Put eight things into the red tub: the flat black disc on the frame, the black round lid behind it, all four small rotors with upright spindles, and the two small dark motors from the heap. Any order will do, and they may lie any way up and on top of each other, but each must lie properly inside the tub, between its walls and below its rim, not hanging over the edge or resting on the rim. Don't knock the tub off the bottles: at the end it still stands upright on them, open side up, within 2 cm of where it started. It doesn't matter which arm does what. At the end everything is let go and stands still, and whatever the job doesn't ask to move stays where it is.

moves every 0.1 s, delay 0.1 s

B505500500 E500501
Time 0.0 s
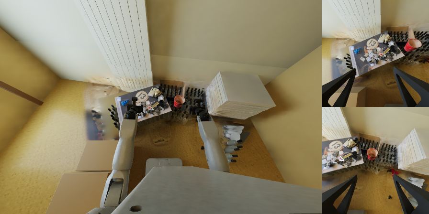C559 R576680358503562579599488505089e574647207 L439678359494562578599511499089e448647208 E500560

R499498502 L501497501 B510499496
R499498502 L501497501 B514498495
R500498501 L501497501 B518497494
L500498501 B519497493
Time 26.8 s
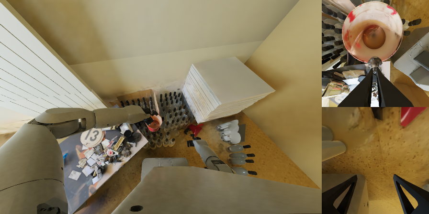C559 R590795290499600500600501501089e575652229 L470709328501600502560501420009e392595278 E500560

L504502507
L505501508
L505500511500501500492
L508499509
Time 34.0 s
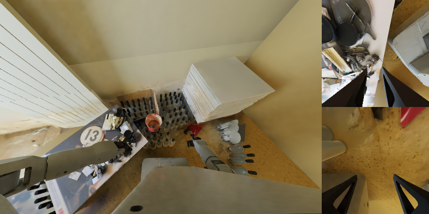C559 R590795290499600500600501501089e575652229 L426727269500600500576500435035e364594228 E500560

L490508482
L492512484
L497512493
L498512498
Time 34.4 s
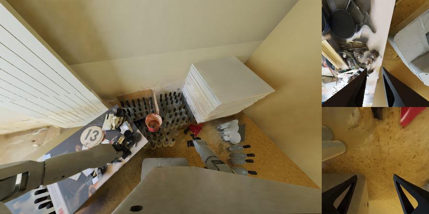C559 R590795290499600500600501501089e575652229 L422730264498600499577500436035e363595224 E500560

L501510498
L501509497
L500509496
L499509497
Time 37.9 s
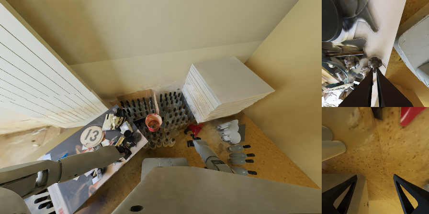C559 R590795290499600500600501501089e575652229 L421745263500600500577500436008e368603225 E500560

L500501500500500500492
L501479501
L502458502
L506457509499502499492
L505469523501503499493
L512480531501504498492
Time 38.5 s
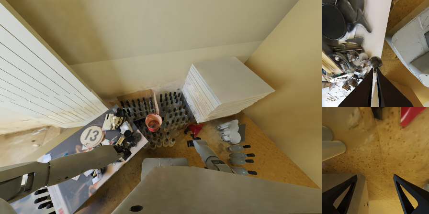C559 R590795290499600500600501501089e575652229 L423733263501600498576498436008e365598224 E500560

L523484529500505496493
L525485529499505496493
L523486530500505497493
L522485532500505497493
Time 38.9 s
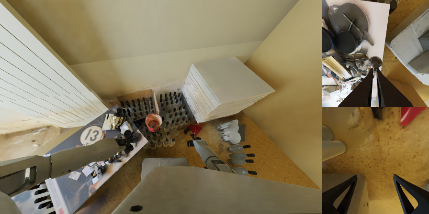C559 R590795290499600500600501501089e575652229 L430728274505600497572494431008e366597229 E500560

L522485531500505497493
L522486531500505497493
L521486531500505497493
L521486530500505497492
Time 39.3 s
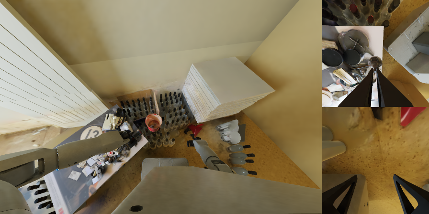C559 R590795290499600500600501501089e575652229 L439722284510599495567490426008e368599235 E500560

L521486531500505497492
L521486530500505497493
L521486530500505497493
L521486529499505497493e510497527
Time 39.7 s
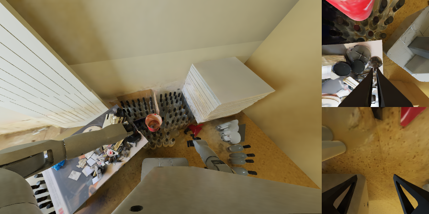C559 R590795290499600500600501501089e575652229 L447717295514599493561486422008e372600243 E500560

L521486530499505497493e510496528
L522485533500506496493
L524485535501507495492
L523488532500506496493
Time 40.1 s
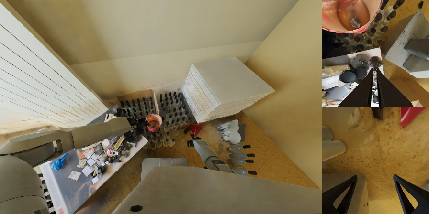C559 R590795290499600500600501501089e575652229 L455713304518598489554481418008e376600253 E500560

L525490530500504497492
L527493527500504498492
L528495525500504498493
L529495526500504497493
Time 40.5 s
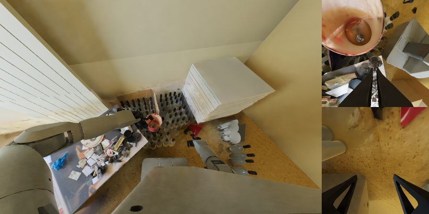C559 R590795290499600500600501501089e575652229 L464710315521597487548478415008e382600262 E500560

L529497525500504497493
L528501526500505498493e525511520
L529505524499505497493e528512519
L525516518499504497493
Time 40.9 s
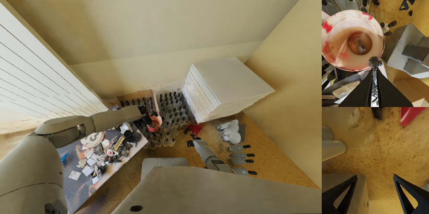C559 R590795290499600500600501501089e575652229 L474710325524596485542476413008e391603271 E500560

L520524513500503498493
L511531508
L506533502
L503535498e520525493
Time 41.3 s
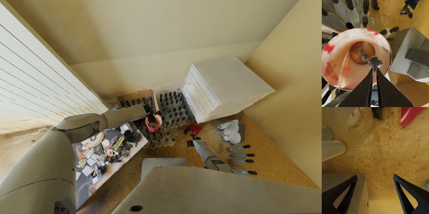C559 R590795290499600500600501501089e575652229 L481719331526595485539475411008e402609275 E500560

L501536497e520526491
L501536495
L501530495
L503521499
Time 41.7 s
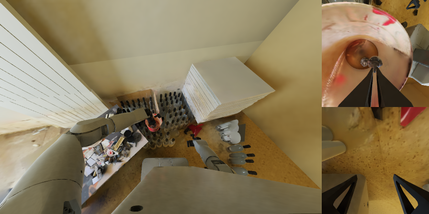C559 R590795290499600500600501501089e575652229 L480734329525596484539475412008e408617273 E500560

L504510501
L503508503e508511495
L501509502e509512494
L500513498
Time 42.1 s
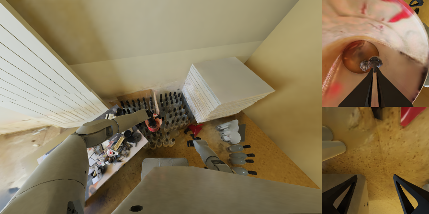C559 R590795290499600500600501501089e575652229 L481738331525596485539476411008e413620272 E500560

L500512494
L501509497
L502508500
L502507502
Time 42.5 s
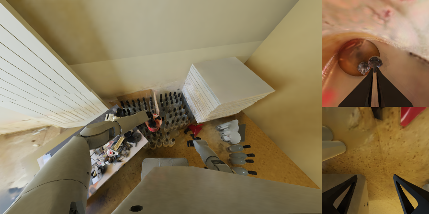C559 R590795290499600500600501501089e575652229 L480743329525595484539475411008e415623271 E500560

L501506501
L501503500499501499514
L501501499499500500514
L500500501500500500512e501504497
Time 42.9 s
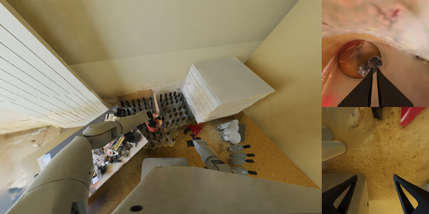C559 R590795290499600500600501501089e575652229 L481744329526595483539474412014e417623271 E500560

hold
hold
hold
hold
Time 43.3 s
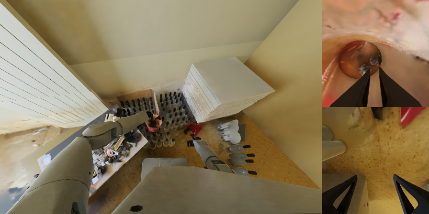C559 R590795290499600500600501501089e575652229 L481744330526595484538474411020e417624270 E500560

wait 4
L500478500
L500455500
L497443503
L491442508
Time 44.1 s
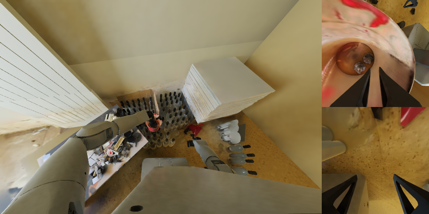C559 R590795290499600500600501501089e575652229 L484734327527595481537472411020e411621270 E500560

L483456501502498502500
L479470492502497502500
L473485483501496503500
L468496477500495504500
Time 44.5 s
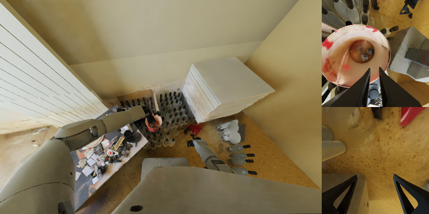C559 R590795290499600500600501501089e575652229 L478716328526596486540476412020e398613268 E500560

L467502475500496503500
L467504475500496502500e474489482
L468504477500496503500e475487483
L469501480501497503500
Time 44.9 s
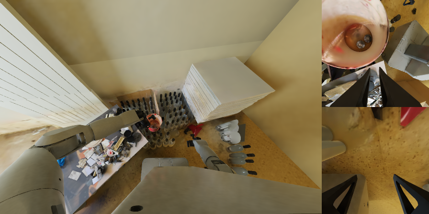C559 R590795290499600500600501501089e575652229 L466717317522596486547477415020e388610259 E500560

L471502481502496503500
L473504476501495503500
L472508471501494504500
L472509470501494505500e482491479
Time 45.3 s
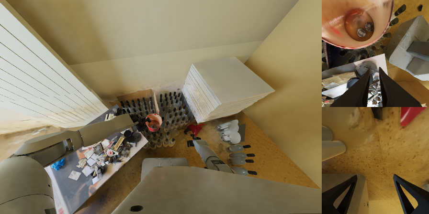C559 R590795290499600500600501501089e575652229 L456717311519598491552482417020e380606251 E500560

L474510468500494504516e483490482
L475506473500495503516
L475504478502495503509
L475506475501495503500
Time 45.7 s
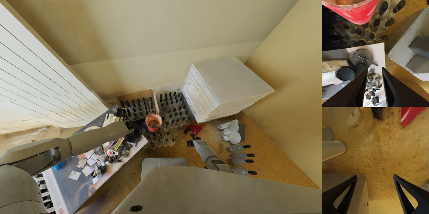C559 R590795290499600500600501501089e575652229 L446720299514599493560486421035e373603243 E500560

L474509470500496503500
L474509470500496503500
L475508471501495503500e487487485
L475508471501495504500e488486487
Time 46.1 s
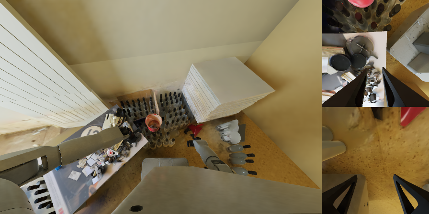C559 R590795290499600500600501501089e575652229 L436722288510599495565490425035e368600235 E500560

L475505475501496504500
L475504480502495503500
L475506476501495503500
L474508471500495503500
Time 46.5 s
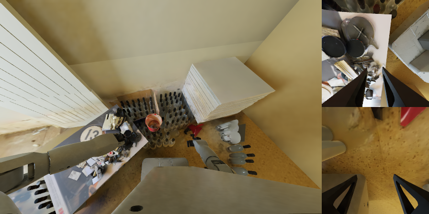C559 R590795290499600500600501501089e575652229 L427724279506600498570494429035e364595229 E500560

L475507470500496503500
L475507471500496503500
L484505482500497502500
L487506485501497502500
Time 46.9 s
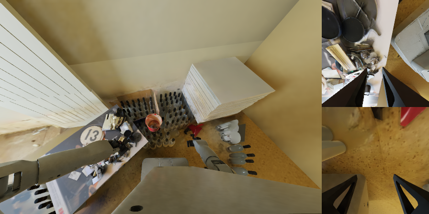C559 R590795290499600500600501501089e575652229 L417727268502600498574497433035e361591224 E500560

L487507487501497502500
L488508485501497502500
L491510490
L493512494
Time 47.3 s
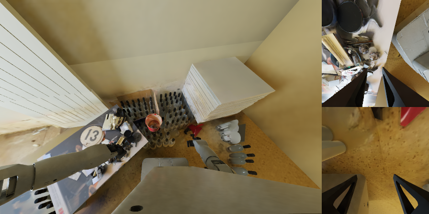C559 R590795290499600500600501501089e575652229 L414729263500600500577500436035e361590221 E500560

L496512498
L500510499
L501509498
L500509497
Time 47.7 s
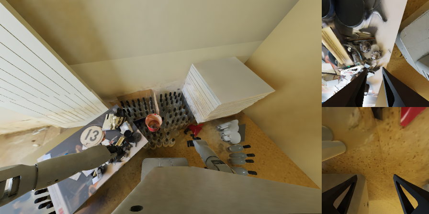C559 R590795290499600500600501501089e575652229 L412733263499600500577501437035e361592221 E500560

L498509497
L499508498
L501505499
L501503499
